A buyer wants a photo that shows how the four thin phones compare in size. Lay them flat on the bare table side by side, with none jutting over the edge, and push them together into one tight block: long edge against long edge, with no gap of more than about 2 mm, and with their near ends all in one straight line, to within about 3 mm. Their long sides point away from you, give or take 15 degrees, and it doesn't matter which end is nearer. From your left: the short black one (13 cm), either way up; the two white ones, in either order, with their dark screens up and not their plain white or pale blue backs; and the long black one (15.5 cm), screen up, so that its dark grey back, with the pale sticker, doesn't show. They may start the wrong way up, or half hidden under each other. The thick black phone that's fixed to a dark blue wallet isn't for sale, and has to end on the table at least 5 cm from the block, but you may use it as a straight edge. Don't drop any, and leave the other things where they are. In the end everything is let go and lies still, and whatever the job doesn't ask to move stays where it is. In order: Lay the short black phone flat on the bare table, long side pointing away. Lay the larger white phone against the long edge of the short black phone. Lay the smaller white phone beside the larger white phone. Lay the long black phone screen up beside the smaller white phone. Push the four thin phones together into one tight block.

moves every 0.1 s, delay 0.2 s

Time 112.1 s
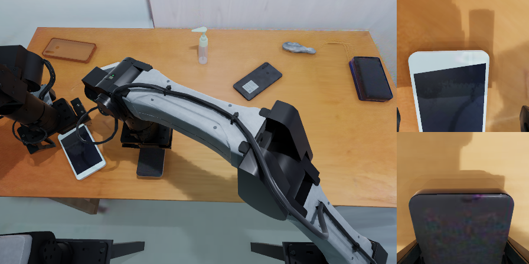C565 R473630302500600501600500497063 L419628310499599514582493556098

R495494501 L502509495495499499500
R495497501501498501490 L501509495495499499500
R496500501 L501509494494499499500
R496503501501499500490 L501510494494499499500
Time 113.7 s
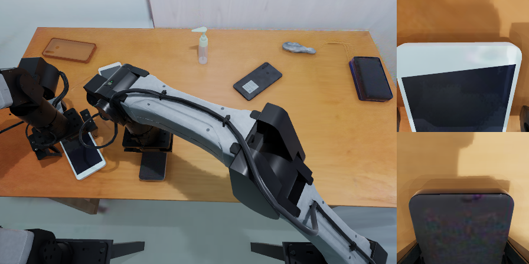C565 R473634301503600499600497497063 L420637307500600499582500557098

R500500500500500500490 L500500500500500500500
R500500500
R499498501 L500499499
L500499498
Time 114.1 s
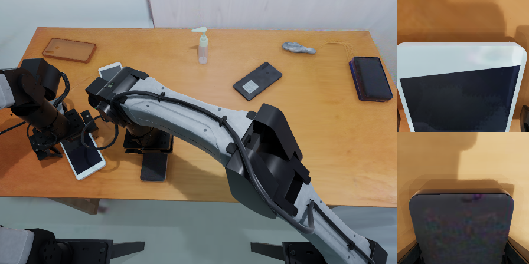C565 R474636301504600499600496497063 L420637307500600499582500557098

R499497501 L500498498
R499496501 L500497498
R499496501 L499496498
R499496501 L499496499
R498499500500499501490 L499496499
R497502500 L499496499
R496504500500498500490 L499496499
R497507499 L499496500
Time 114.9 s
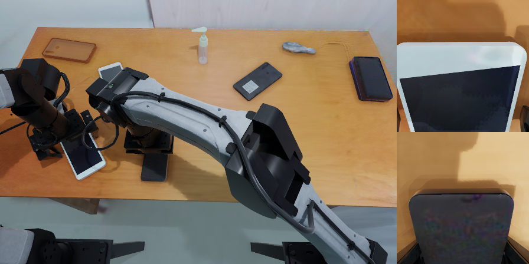C565 R474636301505600498600495497063 L420637306500600499582501557098

R497510499 L499496502
R498511499499498499490 L500496503
R502514497498498497490 L500496503
R502516497498499497490 L499496504
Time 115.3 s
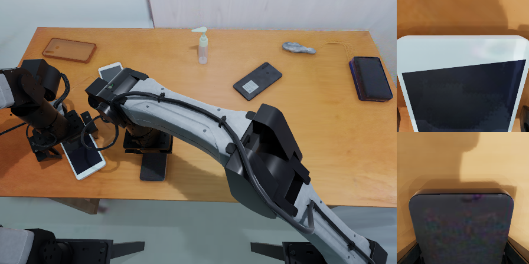C565 R473636301503600499600497498063 L420637305500600497582501557098

R501517498498499497490 L499497504
R502519497498499496490 L499497504
R503521497497499496490 L500497504
R500500500500500500490 L500497504
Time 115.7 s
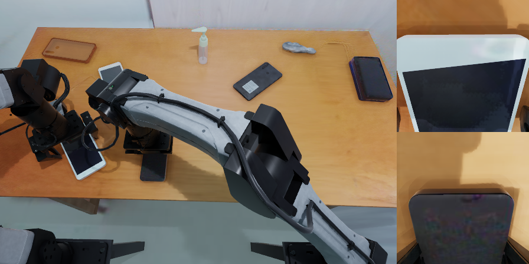C565 R473637301504600499600496498063 L420637305500600497582501557098

L500497504
L499497504
L499497504
R500501500500500500514 L499497504502500500465
R500501500500500500509 L499497504502500500465
L500497503502500500483
L500497503502500500487
L500497504502500500487
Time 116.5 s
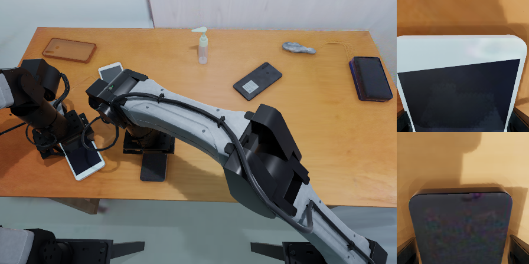C565 R473637301504600499600496498072 L420636305500600497582501557077

L500497503502500500487
L500497503
R499487501501500502500 L499490506505500501490
R496472502503500506500 L499484509508500501490
R493457504505500509500 L499478511510500501490
R494459504505500508500 L499484508508500501490
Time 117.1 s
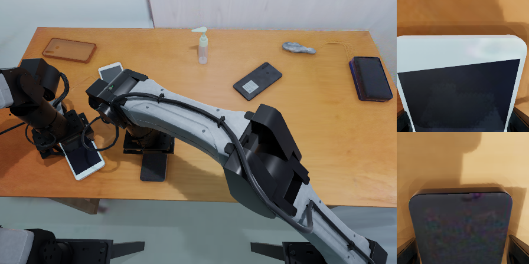C565 R473637301504600499600496498072 L420635306500600500582500557077

R494457504506500509500 L499479509510500501490
R494458503505500509500 L498472510512500501490
R499463507505501508500 L500471509512501501490
R502467510504502507500 L502476508509502501490
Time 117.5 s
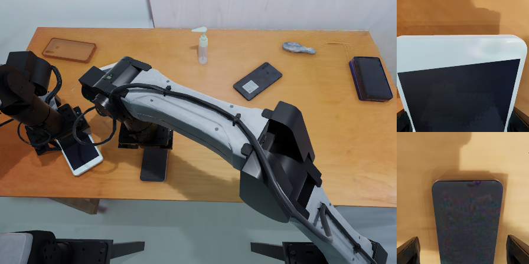C565 R472626302497600503600504498072 L420628308499599510582495556077

R513476520503505505500 L510482506505506500490
R521484530502507503500 L517483506503510500490
R527489538501509503500 L522482507504513500490
R530491541501510503509 L529484507503514499490
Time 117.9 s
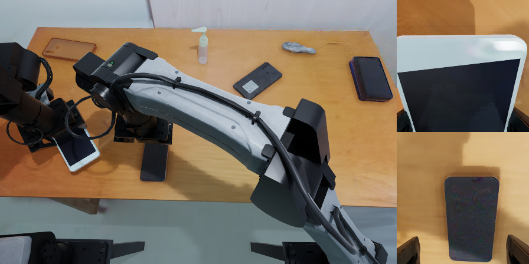C565 R473620305493600506600508495072 L422623308499599514585493553077

R530492539501510502509 L535487506502515499490
R529491537501510503505 L540490505501515499490
R520490528502507503500 L530493505501511499490
R522491528502507503505 L531496505500509499490
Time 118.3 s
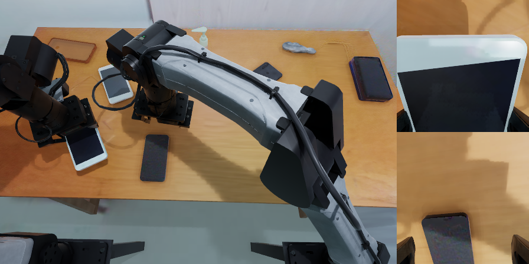C565 R483621317494600506598507483080 L432619309502599515592493538077

R525492529502508503505 L536499504499508499490
R531493534501510502500 L544502504498509498490
R526492528501508502500 L532503503498505499490
R526492528501509502506 L532504502498504499490
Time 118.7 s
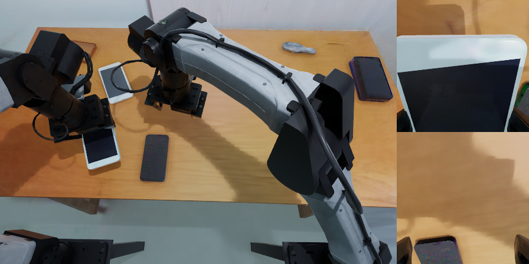C565 R490622325494600507596507474085 L444618309504599515596492526077

R526493528502509502506 L536504503498504499490
R530494533502511503500 L543505503498506499490
R526494528501510502500 L532504503498503499490
R527495528501510502506 L532505502499503499490
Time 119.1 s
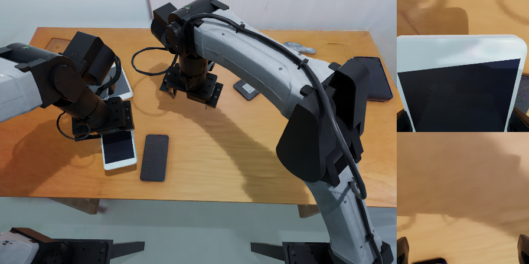C565 R499622333495600508593507465090 L455619308506599512598492518077

R527497528501511502506 L536505503499503499490
R533503531500513501500 L544506502498505499490
R528504526500511501500 L534506504499503500490
R529508525499511501500 L534507503499502500490
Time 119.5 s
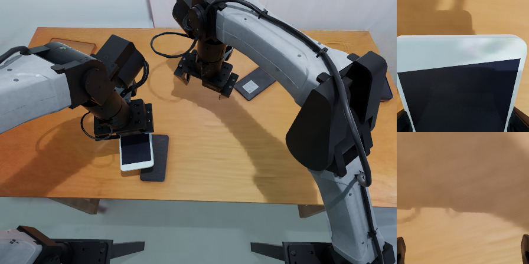C565 R508619341494599510589510456096 L466620308507599511599492511077

R531510524498512500500 L537507503499502500490
R536511527498514500500 L543509503499504500490
R530510524499512500500 L532508502
R532510521499512501500 L528509501498502500490
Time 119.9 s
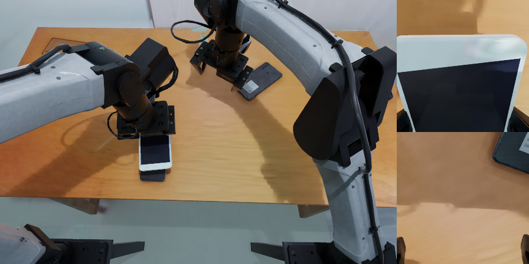C565 R517620348495599510584510446096 L478621308507599510600492505077

R534510520499513501500 L529510501498502500490
R538511520498514500500 L532512500498503501490
R533511517498513500500 L526512498497502501490
R529513514498511500500 L518513497497501501490
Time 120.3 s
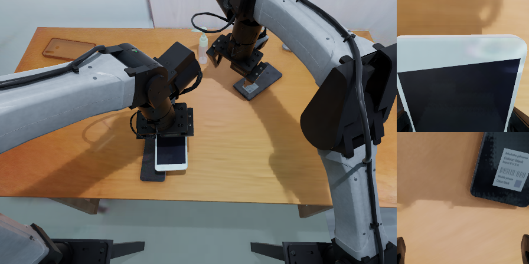C565 R526620352496599511577510438096 L486623308508599509600492502077

R524513511498510500500 L512513496497500502490
R523513509498509500500 L510513495497501502490
R522514508497508500500 L509513496497501502490
R519515506497507500500 L508511497
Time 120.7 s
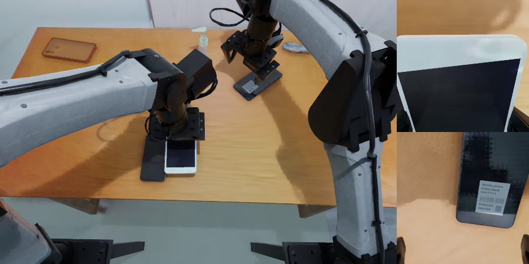C565 R535621356497599510570510429096 L491626306506600506600494499077

R516516505497506500500 L507510498
R514515504497505500500 L507509498498500501490
R512518503497505499500 L506510497
R511520502496504499500 L507511497498501502490
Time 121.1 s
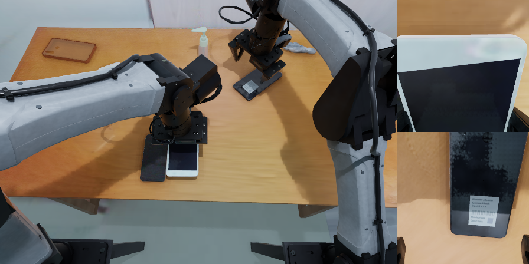C565 R539622357497599510566509426096 L492627305505600505600495498077

R510523501495504499500 L507511496497501502490
R510521501496503499500 L506510498
R509518502496503499500 L504508499
R509515502497503499500 L504507500
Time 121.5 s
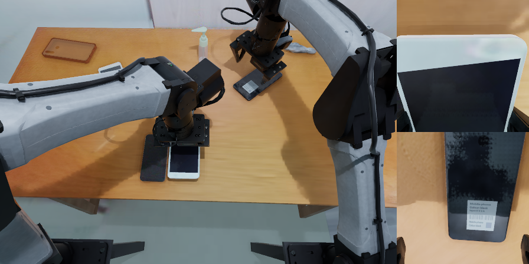C565 R540624357498600508565508425096 L493629304504600504600496497077

R508513503498503500500 L504506500
R508511503498503500500 L504506500
R508511503498502500500 L504506500
R508511503 L504506500
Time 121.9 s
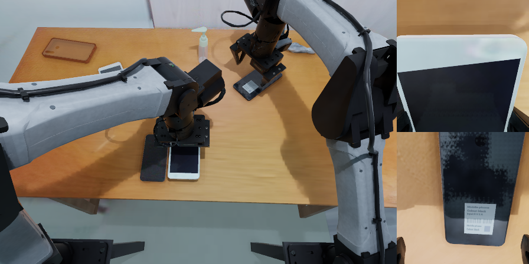C565 R540625357498600508565507424096 L493629304504600504600496497077

R507511503 L504506500
R507511502498502500500 L503505499
R507511503 L503503499
R507511502498502500500 L503501499
R507511503498502500500 L502500500
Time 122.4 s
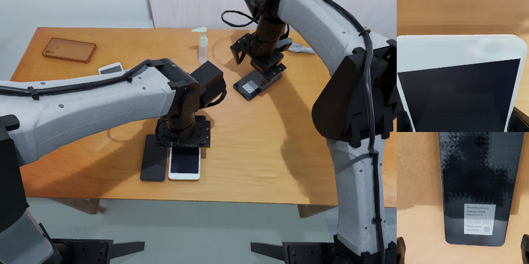C565 R540625357498600508565507424096 L493631304503600503600497497077

R507511502498502500500
R507511503498502500500
R507511502498502500500
R507511503
R507511502498502500500
R507511503
R507511502498502500500
R507511502
R507511502498502500500
R507511502498502500500
R507511502498502500500
R507511502498502500500
R507511502498502500500
R506511502
R504509501
R501505500
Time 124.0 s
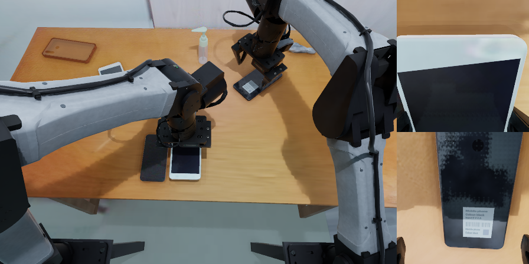C565 R541626357498600507564507423096 L493631304503600503600497497077

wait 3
L503499501501500499490
L505497501502500498490
L507496501502500498490
L507495502502500498490
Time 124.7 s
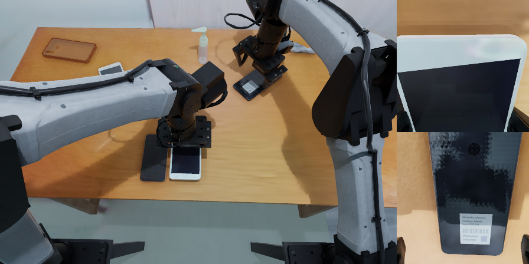C565 R542627357498600506564506423096 L494631304503600503600497497077

L506495503502500498490
L503497503
L501501502
L500505501500500500490
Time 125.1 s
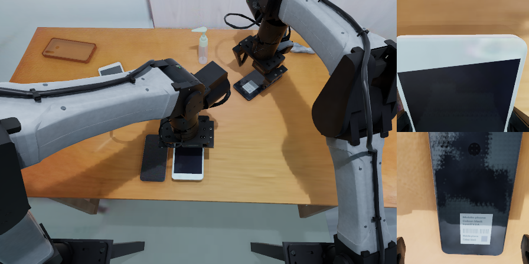C565 R542627357498600506564506423096 L495630304504600504600496496077

L499506500
L498509499499500502490
L498510499498500502490
L498510498
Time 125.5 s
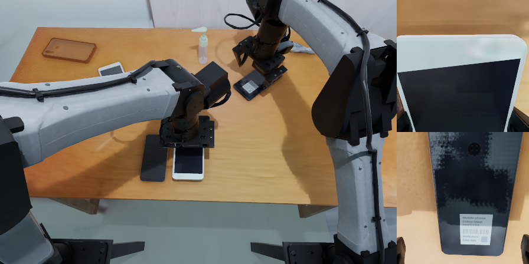C565 R542628357498600506564506423096 L495630304504600504600496496077

L498509498498500502490
L498508499
L498509499
L498509498498500502490
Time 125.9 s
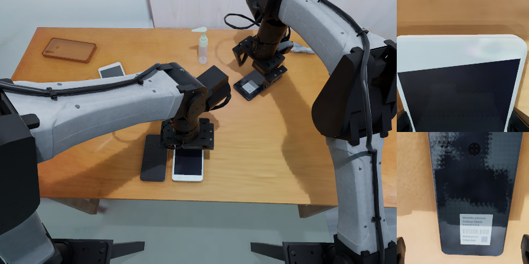C565 R542628357498600506564506423096 L495633304501600501600499496077

L497510497498500502490
L496510497498500502490
L496509497498500502490
L496510497498500502490
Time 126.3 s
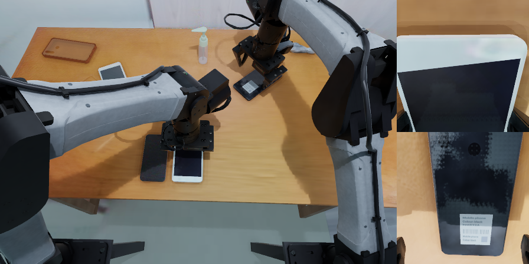C565 R542628357498600506564506423096 L494636304500600500600500496077

L496511497498500503490
L500500500500500500490
hold
hold
hold
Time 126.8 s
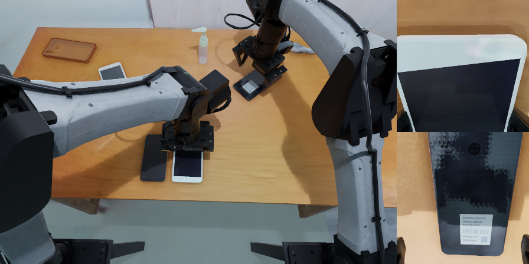C565 R542628357498600506564506423096 L494636304500600500600500496077

L500500500500500500514
L500500500500500500507
L499500499504500504507
L498500498508500509500
L498499496511499512505
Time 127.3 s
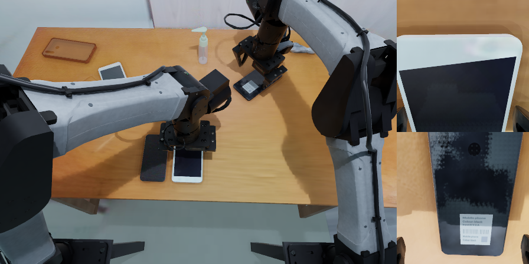C565 R542628357498600506564506423096 L495636303500600500600500496085

L497499496513498513500
L495500496511497512505
L494501496509496510500
L483500499507496512500
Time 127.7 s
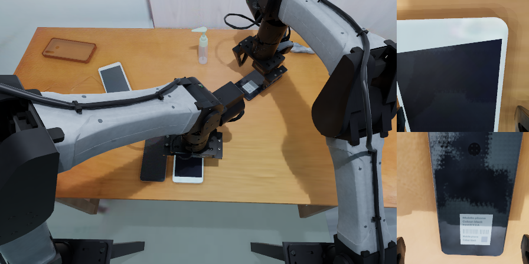C565 R542628357498600506564506423096 L497635300491599510599510495091

L474499500505495514500
L472499502505496515500
L474499503504497513500
L479500503504498511500
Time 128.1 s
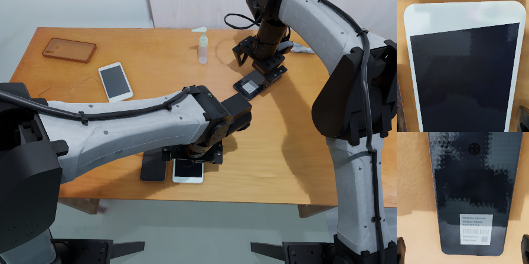C565 R542628357498600506564506423096 L493634299480597514598520499093

L483501503503498509500
L487502503503499507500
L490502503502499505500
L499492502502500498500
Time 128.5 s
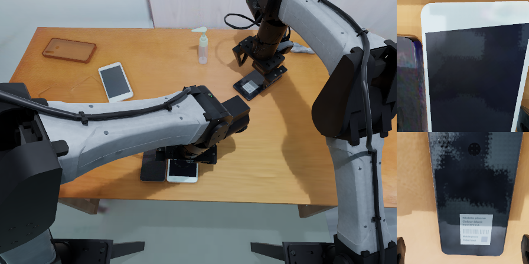C565 R542628357498600506564506423096 L490633299474595516596526501093

L508482501502500491500
L515474494499500485500
L520466486495500479500
L518470486494500481500
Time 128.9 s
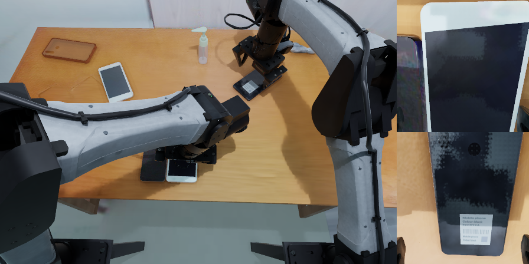C565 R542628357498600506564506423096 L491632298477596515597523501093

L514479487494501485500
L505486495494500488500
L498487502494498488500
L486487515496497490500
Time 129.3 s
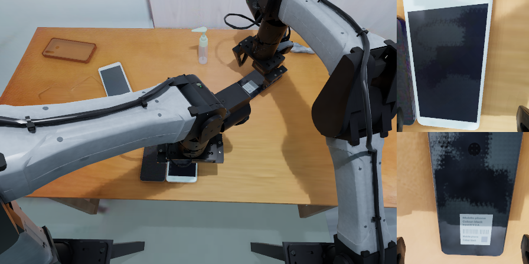C565 R542628357498600506564506423096 L496626294492599508600508501093

L474489526498495493500
L468493529500496496500
L467495530501497497500
L467496529502497498500
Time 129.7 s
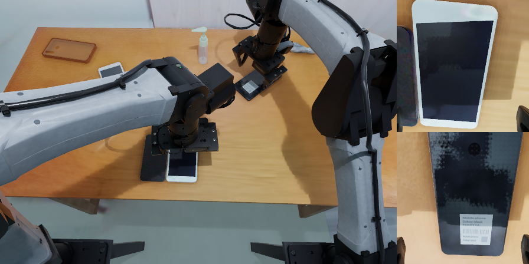C565 R542628357498600506564506423096 L491624302499600504600500508093

L465496530502497498500
L474496520
L475496521501499499500
L474496524501499499500
